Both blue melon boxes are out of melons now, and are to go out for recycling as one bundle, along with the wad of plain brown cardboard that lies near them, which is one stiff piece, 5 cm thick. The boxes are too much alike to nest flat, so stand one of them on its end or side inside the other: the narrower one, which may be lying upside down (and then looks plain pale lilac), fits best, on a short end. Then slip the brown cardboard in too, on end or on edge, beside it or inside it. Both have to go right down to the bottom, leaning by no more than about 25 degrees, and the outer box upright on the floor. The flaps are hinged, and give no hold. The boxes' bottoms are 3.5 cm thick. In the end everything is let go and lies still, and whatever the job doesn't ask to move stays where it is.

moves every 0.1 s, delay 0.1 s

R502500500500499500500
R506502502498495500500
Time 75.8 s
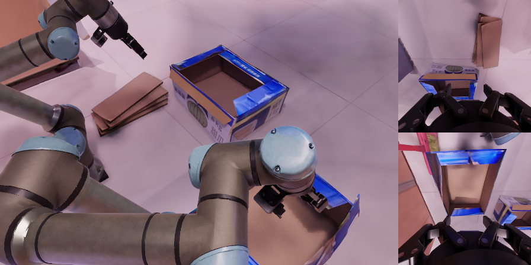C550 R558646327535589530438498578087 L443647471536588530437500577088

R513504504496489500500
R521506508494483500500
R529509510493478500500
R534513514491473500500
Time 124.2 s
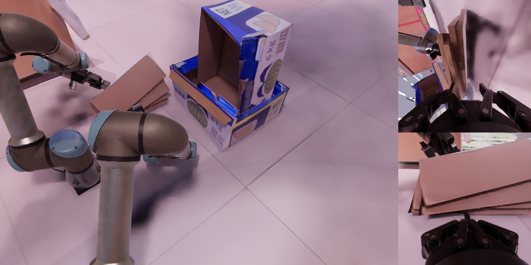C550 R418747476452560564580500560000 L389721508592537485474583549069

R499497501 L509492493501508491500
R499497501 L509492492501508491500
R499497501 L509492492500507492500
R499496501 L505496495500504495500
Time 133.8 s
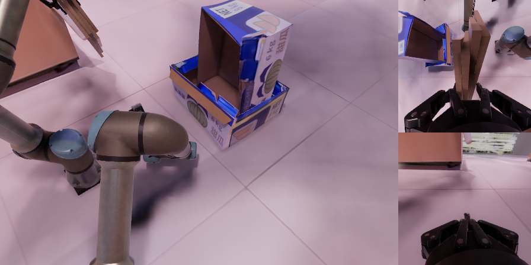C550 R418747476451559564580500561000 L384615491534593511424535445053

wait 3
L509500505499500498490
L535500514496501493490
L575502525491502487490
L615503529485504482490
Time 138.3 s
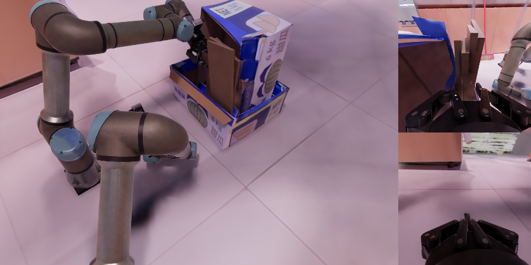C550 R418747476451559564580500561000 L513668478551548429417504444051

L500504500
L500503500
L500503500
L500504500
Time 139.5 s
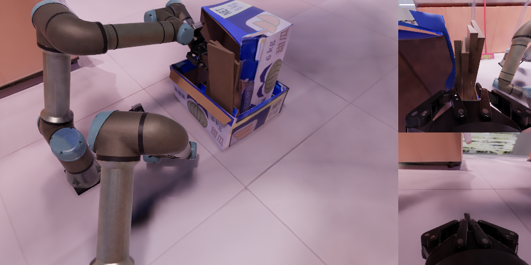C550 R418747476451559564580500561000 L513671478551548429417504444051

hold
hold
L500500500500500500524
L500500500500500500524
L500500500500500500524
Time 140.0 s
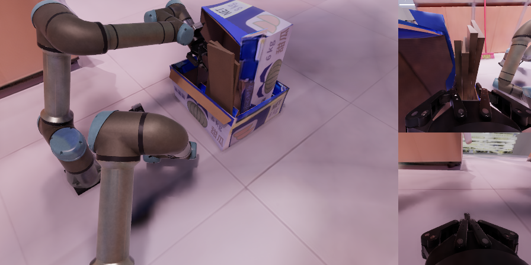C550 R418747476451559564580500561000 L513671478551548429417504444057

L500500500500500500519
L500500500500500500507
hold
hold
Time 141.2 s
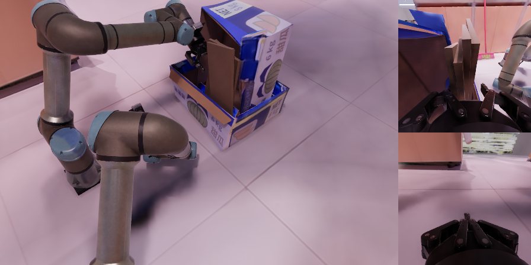C550 R418747476451559564580500561000 L513671478551548429417504444075

hold
L498497505
L491490517
L481481532
L473476540
L472475537
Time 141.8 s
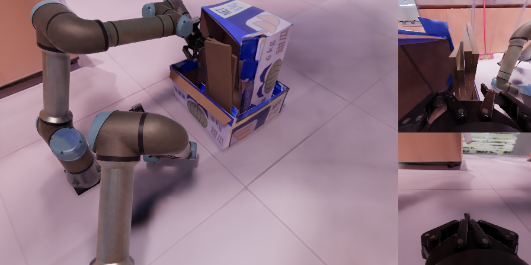C550 R418747476451559564580500561000 L508666487551548429417504444075

L478482525
L488491512
L496498503
hold
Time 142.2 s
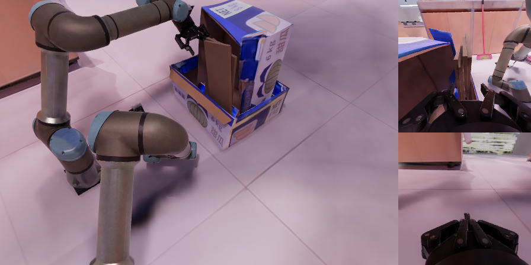C550 R418747476451559564580500561000 L502661493551548429417504444075

hold
hold
hold
hold
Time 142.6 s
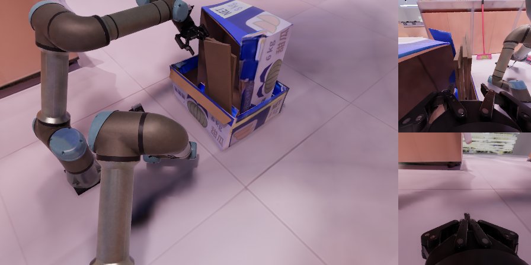C550 R418747476451559564580500561000 L502661493551548429417504444075

hold
hold
hold
hold
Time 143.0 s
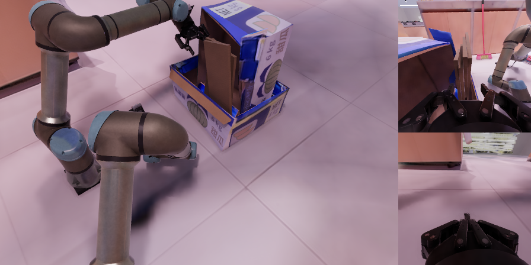C550 R418747476451559564580500561000 L502661493551548429417504444075

hold
hold
hold
hold
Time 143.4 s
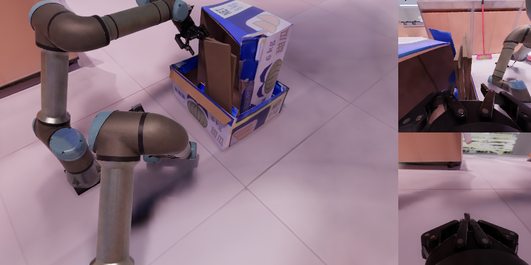C550 R418747476451559564580500561000 L502661493551548429417504444075

done
